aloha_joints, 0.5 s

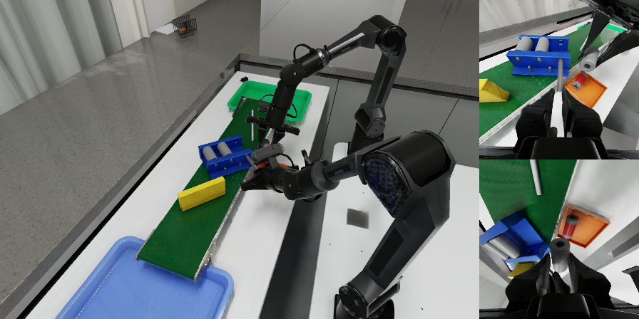R joints 25 92 -58 25 45 82, 290 -83 115, 14 41 -90, -93 -26 -27, 30. L joints -41 90 -32 16 -23 -12, 280 24 108, 57 -61 -56, -73 -68 0, 9. Camera 152 588 683, 23 -70 -67, -95 -31 0
[-0.719, 1.571, -0.562, 0.285, -0.394, -0.207, 0.09, 0.434, 1.603, -1.011, 0.430, 0.786, 1.426, 0.30]

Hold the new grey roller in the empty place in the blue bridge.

[-0.719, 1.571, -0.562, 0.285, -0.394, -0.207, 0.00, 0.281, 1.644, -1.148, 0.675, 0.853, 0.767, 0.00]
